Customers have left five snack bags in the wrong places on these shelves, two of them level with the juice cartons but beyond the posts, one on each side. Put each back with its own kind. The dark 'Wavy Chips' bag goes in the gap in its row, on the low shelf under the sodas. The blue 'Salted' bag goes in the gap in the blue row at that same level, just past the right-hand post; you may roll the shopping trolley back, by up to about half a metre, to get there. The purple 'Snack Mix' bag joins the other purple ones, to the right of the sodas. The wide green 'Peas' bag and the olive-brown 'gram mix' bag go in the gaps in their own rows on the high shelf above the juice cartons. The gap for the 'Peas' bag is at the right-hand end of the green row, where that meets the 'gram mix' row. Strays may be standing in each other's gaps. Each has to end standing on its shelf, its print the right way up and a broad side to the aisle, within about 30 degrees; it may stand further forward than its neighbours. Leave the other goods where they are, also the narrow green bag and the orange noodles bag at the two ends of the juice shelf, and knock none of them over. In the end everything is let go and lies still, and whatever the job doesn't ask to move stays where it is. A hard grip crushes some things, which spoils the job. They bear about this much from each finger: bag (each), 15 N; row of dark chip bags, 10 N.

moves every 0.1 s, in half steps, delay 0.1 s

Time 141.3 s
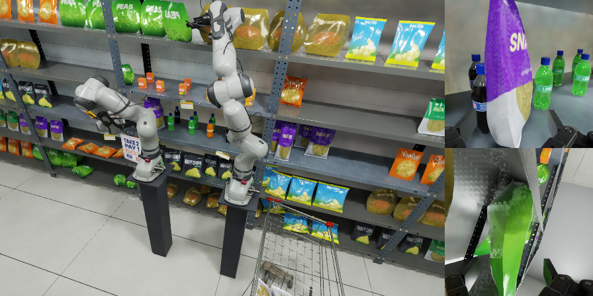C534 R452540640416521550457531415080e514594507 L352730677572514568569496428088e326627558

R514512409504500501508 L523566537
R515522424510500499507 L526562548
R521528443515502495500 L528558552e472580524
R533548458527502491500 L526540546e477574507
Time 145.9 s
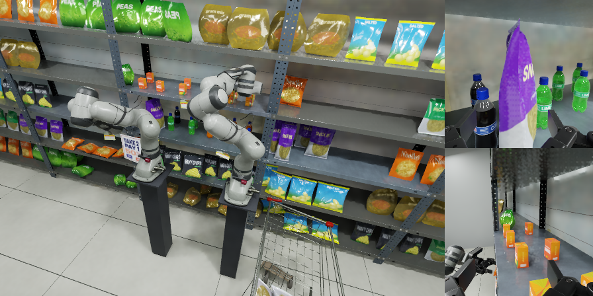C534 R488625641412504548548502588089e488610506 L353716676571508570570499429088e324639536

L533514538508514491500
L540516546507516489500
L545510546506514494500
L538506540503510497500
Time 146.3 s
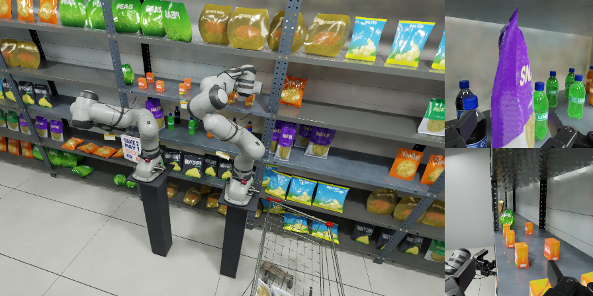C534 R488625641412504548548502588089e488610506 L361718683578501563563499422088e320646543

L525500524500506500500
L521500518
L519498519e495516510
L526500521e494520513
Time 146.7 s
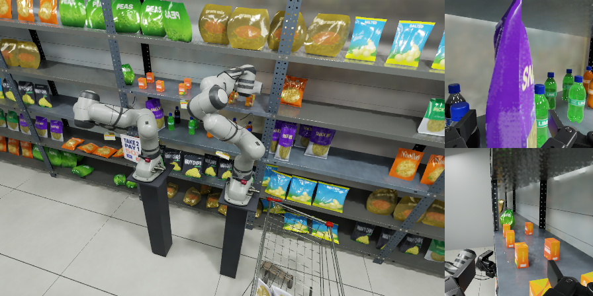C534 R488625641412504548548502588089e488610506 L367718688580500560560499420088e318649550

L518502515
L511502509
L509498510
L512500511
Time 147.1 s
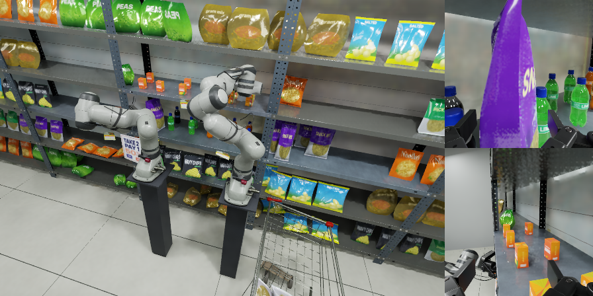C534 R488625641412504548548502588089e488610506 L370718691580500560560499420088e317651551

L512500511
L509500510
L512500511
L509500508
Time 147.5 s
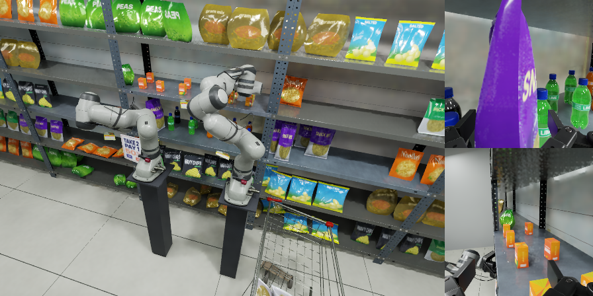C534 R488625641412504548548502588089e488610506 L372718693580500560560499420088e317652553

L504500505
hold
L498500501502500499474
L500500500502502499474
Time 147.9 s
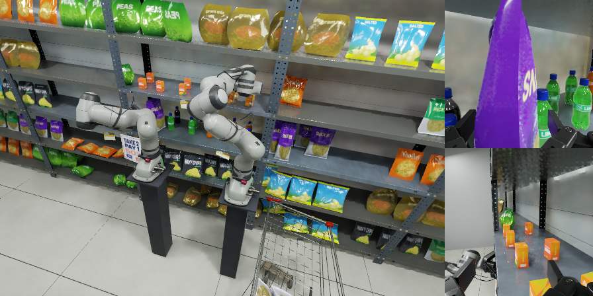C534 R488625641412504548548502588089e488610506 L373718693580500560560499420086e317652553

L500500500500502500477
L500502500500500500486
hold
hold
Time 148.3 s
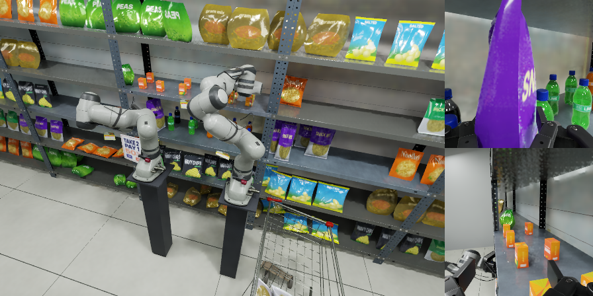C534 R488625641412504548548502588089e488610506 L373718693581500559559499419062e317652553

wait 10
L499492498
L501484497
L503474495
L501466496
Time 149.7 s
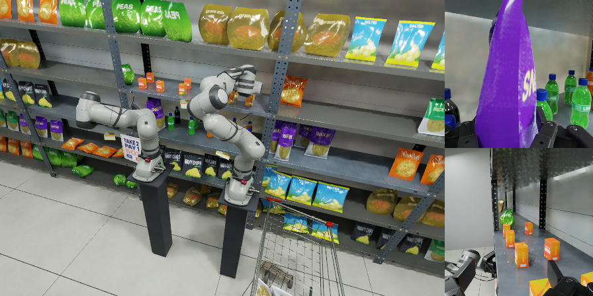C534 R488625641412504548548502588089e488610506 L374717693581500559559499419062e317651553

L499476496
L497486499
L499492503
L497492505
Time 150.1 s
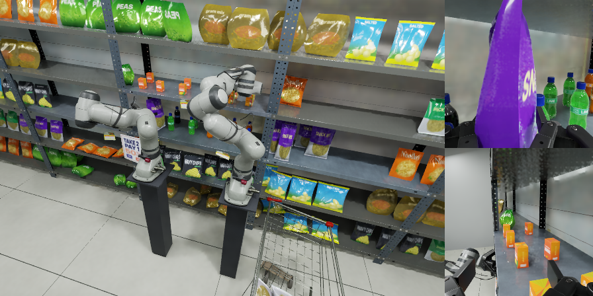C534 R488625641412504548548502588089e488610506 L374715692580501559559499420062e317649551

L497492505
L497490505
L499492503
L500496500
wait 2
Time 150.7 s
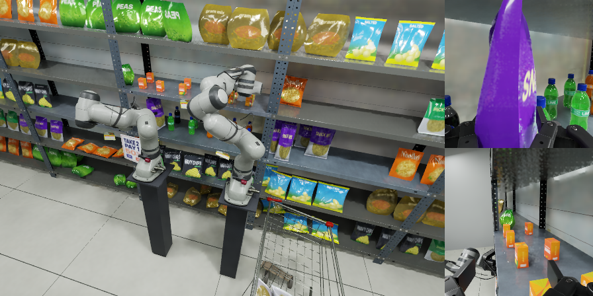C534 R488625641412504548548502588089e488610506 L374714692580500560560499420062e317649551

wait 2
L498500480
L495500458
L492500418500504500500
L491500394500506500500
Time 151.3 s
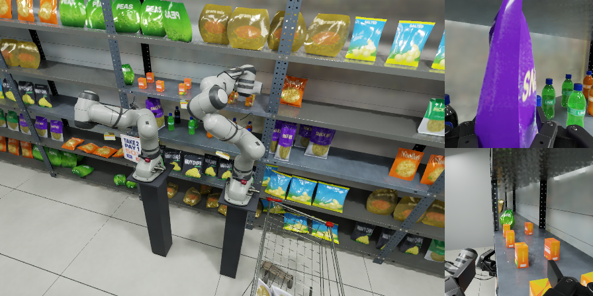C534 R488625641412504548548502588089e488610506 L373714687581499559559499419062e319648547

L485500377498516501500
L482502369499526503500
L484500379499530503500e523476455
L485498397500528500500e517492463
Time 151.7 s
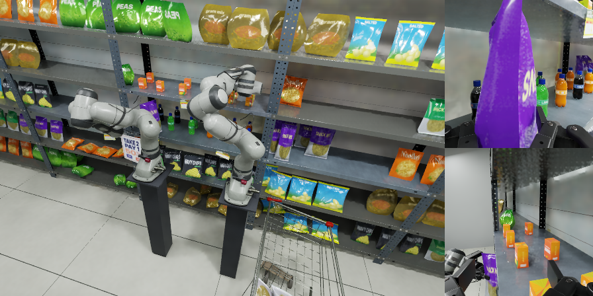C534 R488625641412504548548502588089e488610506 L370714662587500548548499413062e324640534

L502484417499522498500
L512470429499518498500
L536436431498520501500
L553412424500522500500
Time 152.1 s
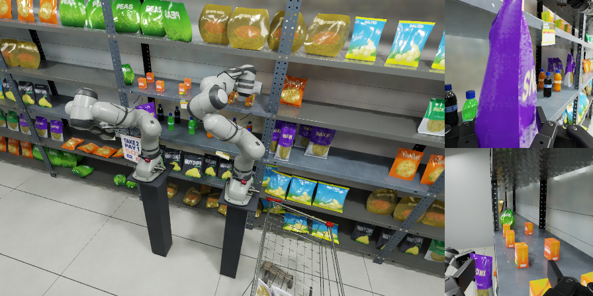C534 R488625641412504548548502588089e488610506 L371709645594498534534499406062e329635527

L561396421498524501500e564440450
L562392427496524501500e565448449
L568386438494530502500
L573388447493532504500
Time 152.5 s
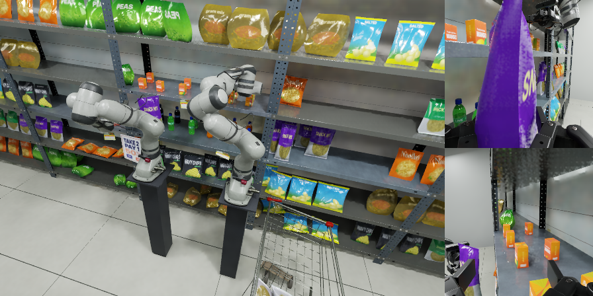C534 R488625641412504548548502588089e488610506 L383687629599498516516499401062e340624520

L577384464493532504500
L579382472491532505500e523484488
L582384482493532504500e502498499
L584382492495532504500
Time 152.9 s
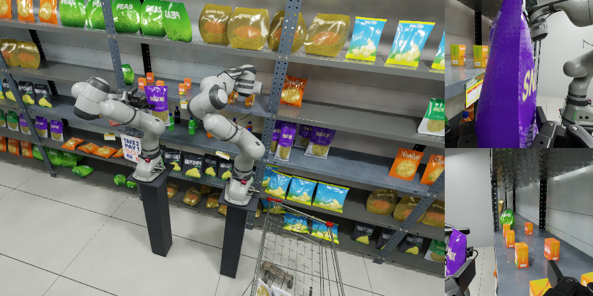C534 R488625641412504548548502588089e488610506 L399663621600502491491494401062e347617518

L590386506497532503500
L593388514499532503500
L595394521500530500500
L597398525501530497500
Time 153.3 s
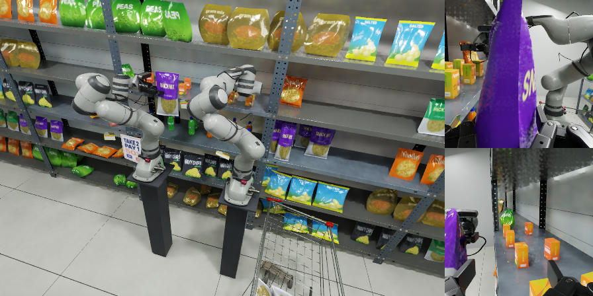C534 R488625641412504548548502588089e488610506 L418640621594504467468493406062e343615527

L593406528503526495500e479478602
L592412531504522492500e488480605
L575436537502514493500
L563454538502510493500
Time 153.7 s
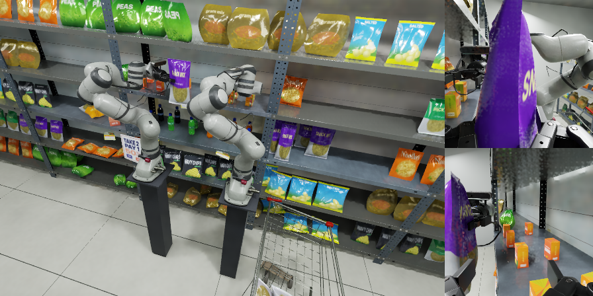C534 R488625641412504548548502588089e488610506 L437621626587502451451497413062e340611546

L561476564501506496500
L565486584
L562502600
L556504600
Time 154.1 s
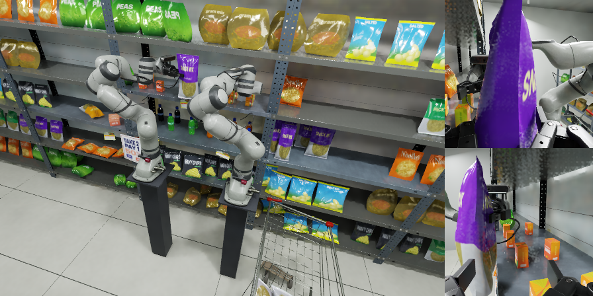C534 R488625641412504548548502588089e488610506 L450617639585500447447499415062e345606564

L534516584
L523522564e512510570
L512520536e501514542
L506516523
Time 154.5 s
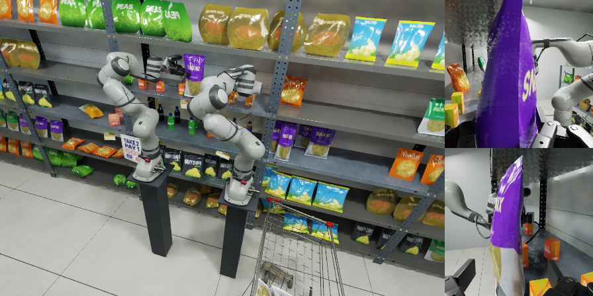C534 R488625641412504548548502588089e488610506 L457620654585500447447499415062e351604580

L504512513
L506512513
L506514513
L506514513
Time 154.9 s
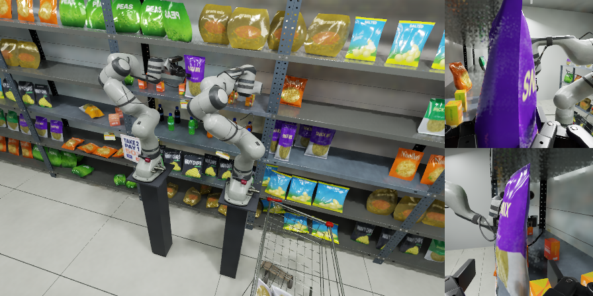C534 R488625641412504548548502588089e488610506 L458622656585499447447499415062e351606583

L505508509
L504504505
hold
hold
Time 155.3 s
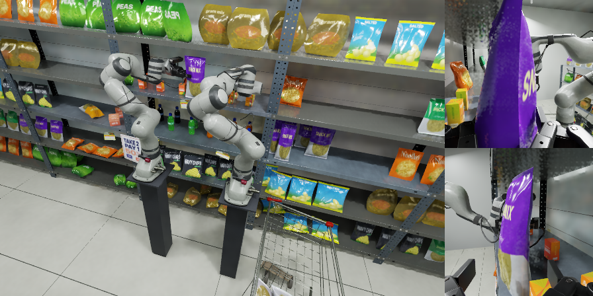C534 R488625641412504548548502588089e488610506 L458623657585499447447499415062e351606585

hold
L503502501501500502523
L503500501500500500523
L503500501500500500520
L500502500500500500511
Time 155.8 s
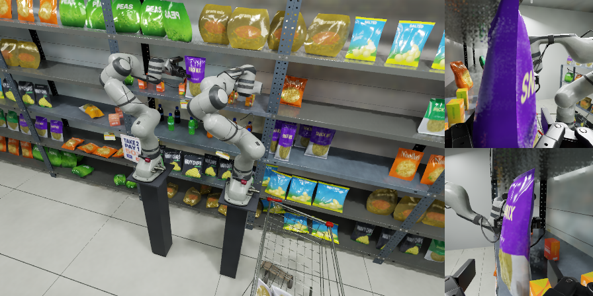C534 R488625641412504548548502588089e488610506 L458623657585500447447499415078e351606585

hold
hold
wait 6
L484500509
L468500519
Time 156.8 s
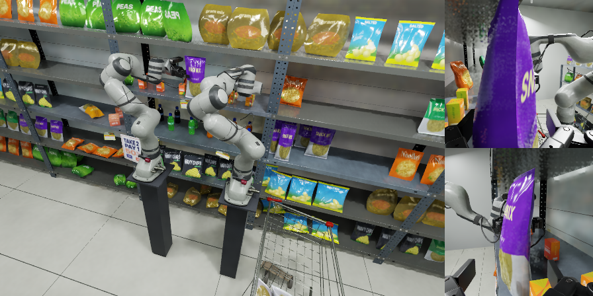C534 R488625641412504548548502588089e488610506 L458624658585500447447499415085e351606585

L444498529500494500500
L437496531500490500500
L449496523500492500500
L449494512501488502500e478506471
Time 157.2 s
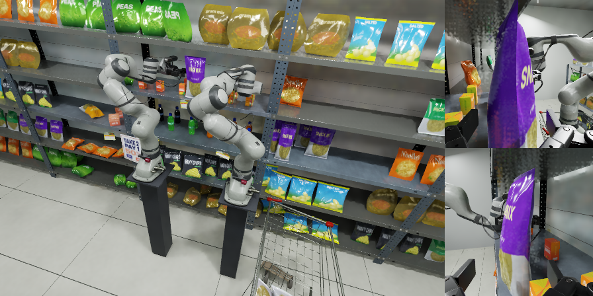C534 R488625641412504548548502588089e488610506 L447624664588500452452499412085e349607583

L444494510499482503500
L452494501498484501500
L454498481501488502500
L463498472501488504500
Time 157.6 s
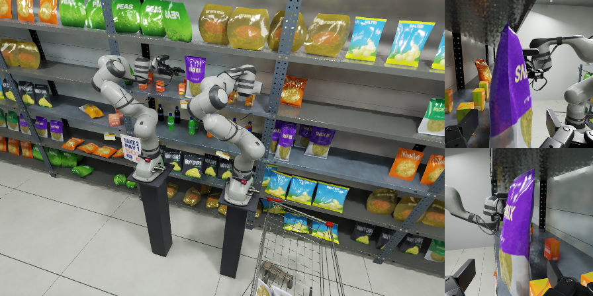C534 R488625641412504548548502588089e488610506 L436623665592501461461499408085e345608574

L451498472502484506500
L440500465501486504500
L450502462501488504500
L450500462501486504500
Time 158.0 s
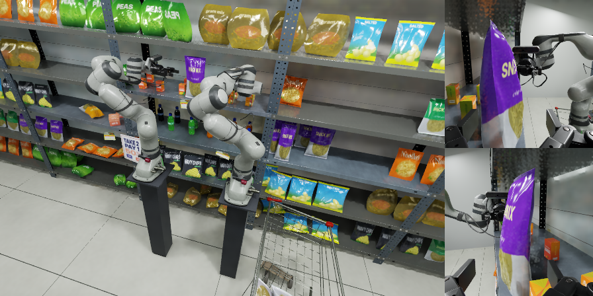C534 R488625641412504548548502588089e488610506 L426623659596504471471499404085e344606561

L443500460499484504500
L445500461500484506500
L448500464502486506500e494520424
L446500463502486506500e497524425
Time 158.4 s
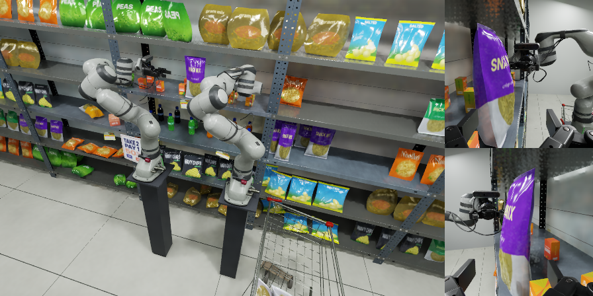C534 R488625641412504548548502588089e488610506 L415623652598508482482499402085e344608545

L445502461499486504500
L448502464499486504500
L458500467501488504500
L467500475501490504500
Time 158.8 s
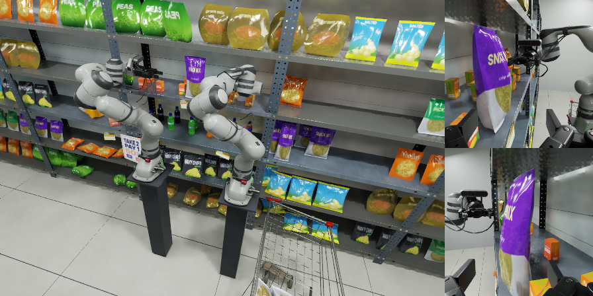C534 R488625641412504548548502588089e488610506 L403623645599511492492500400085e345612531

L472500480499492503500
L480500485
L485500486501498502500
L488500489501498502500
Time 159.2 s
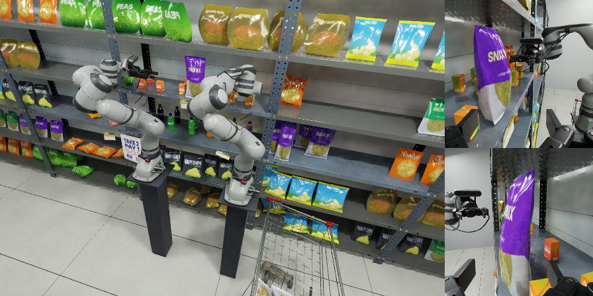C534 R488625641412504548548502588089e488610506 L398623641599512497497500400085e347613524

L486498488501496502500
L489500491
L491500492498498501500
L491500492498498501500
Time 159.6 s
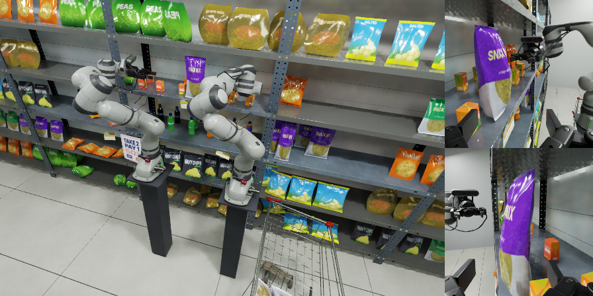C534 R488625641412504548548502588089e488610506 L395623640599513499499500400085e348614521

L486498490500496500500
L490498489
L498500492
hold
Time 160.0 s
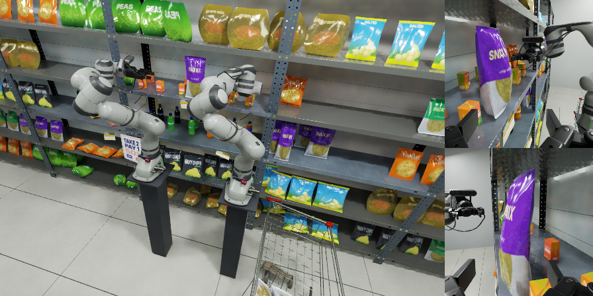C534 R488625641412504548548502588089e488610506 L393623638599513501501500400085e348615519

hold
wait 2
R487502511499496498500
R473506519499492498500
R457512537500486500500
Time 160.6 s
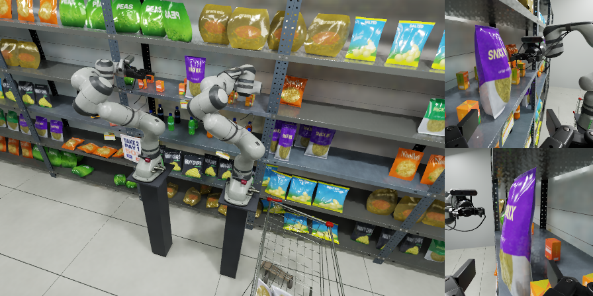C534 R486625641412505547547502588089e489609507 L393623638599513501501500400085e348615519

R454514547501484502500
R446512547501482502500
R443510544500482500500
R438508537499486498500
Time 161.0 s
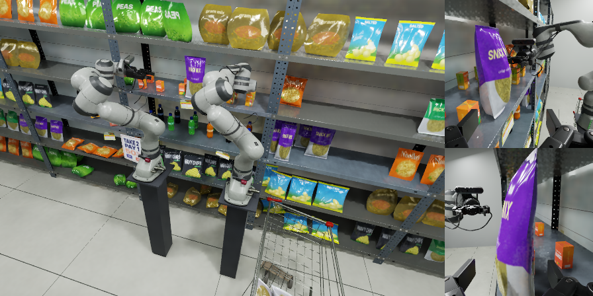C534 R476628649407505536536502593089e494604516 L393623638599513501501500400085e348615519

R445506531500492500500e521484527
R462502519e516488511
R469500514
R472500511
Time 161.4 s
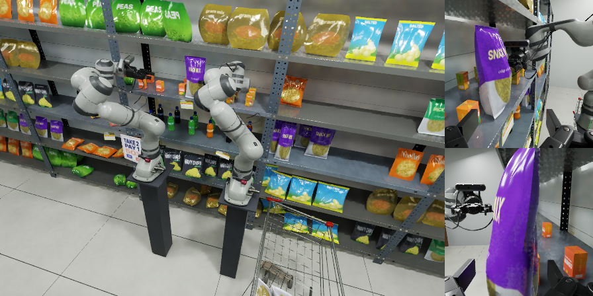C534 R466629654405505531531502595089e496602521 L393623638599513501501500400085e348615519

R468500512502498499500
R482500510
R490498508
R490500508
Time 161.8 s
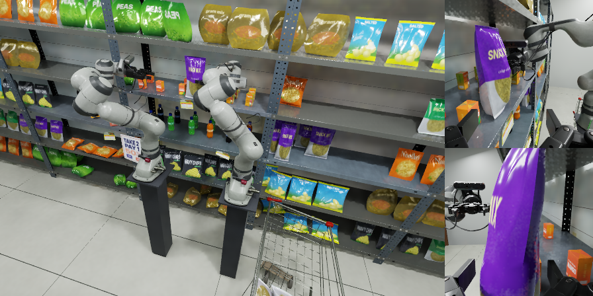C534 R461629656405506530531501595089e496602521 L393623638599513501501500400085e348615519

R484500507
R486498509
R487498506
R487498506
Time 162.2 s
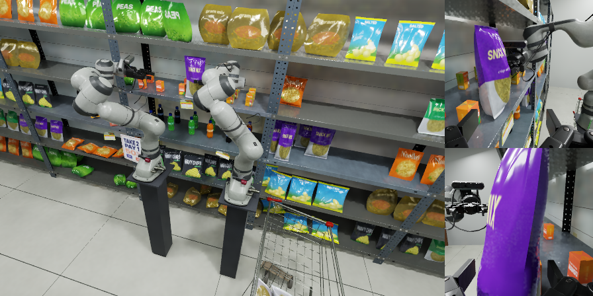C534 R458629657405506530531501595089e496603522 L393623638599513501501500400085e348615519

R491498505
R497498503
hold
R501500502499500503484
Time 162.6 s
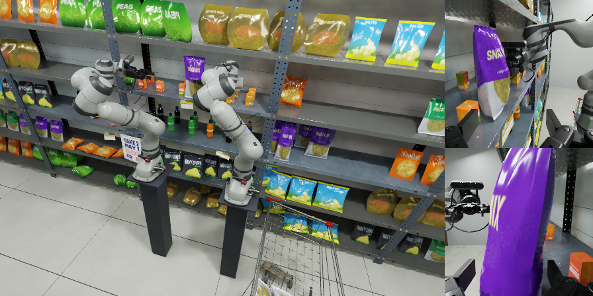C534 R456629657405506531531501595089e496603522 L393623638599513501501500400085e348615519

R501500502499500503484
R500500500500500500486
hold
hold
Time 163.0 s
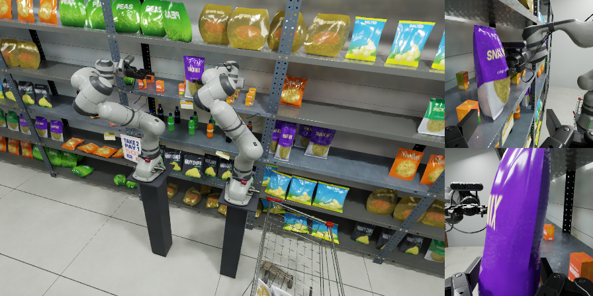C534 R457629657405505530531502595073e496602522 L393623638599513501501500400085e348615519

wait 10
R499490498
R499480496
R496470495
R496470495
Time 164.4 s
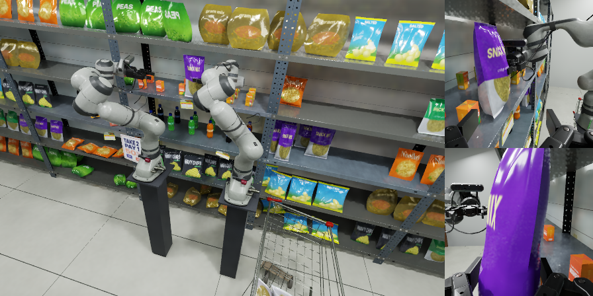C534 R456627657405505531531502595072e496603521 L393623638599513501501500400085e348615519

R499482496
R500492500
hold
hold
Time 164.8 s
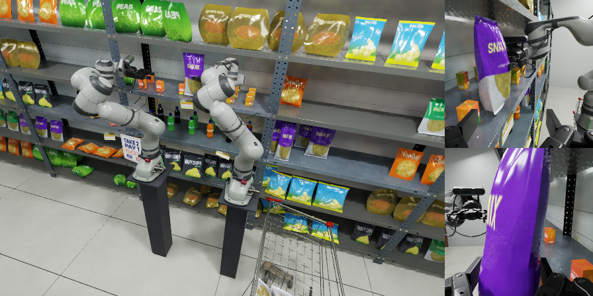C534 R456624656405505531531502595072e495603519 L393623638599513501501500400085e348615519

R494498481
R489496461
R487496422
R489494403
R507500393
